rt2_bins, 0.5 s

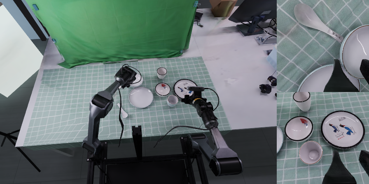R 248 -297 171, 69 -2 -73, -6 -100 -4, 41. L 433 75 86, 29 1 -96, 70 -69 20, 39. Camera -194 25 1022, 51 -1 -86, -6 -100 -2

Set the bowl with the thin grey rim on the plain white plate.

0 176 154 117 155 182 120 151 128 128 128 128 128 128 152
